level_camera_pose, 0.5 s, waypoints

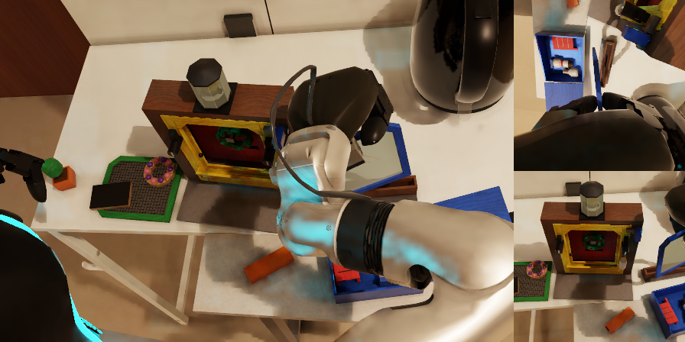R 7 516 316, 19 98 6, -15 -4 99, 4, tips -29 79 123, -24 91 119, -56 44 54. L -413 539 284, 28 94 -21, 59 1 81, 28, tips 7 67 131, 3 101 134, 43 41 59. Camera 708, -17 86 48, 98 20 0
R502629329519598506485496599004t500500500i500500500m500500500 L397635321528594479559501581028t500500500i500500500m500500500

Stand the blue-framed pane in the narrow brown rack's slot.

R506634333514599508501492600000i500501500 L397635321528594478559501581034t500501500i500499500
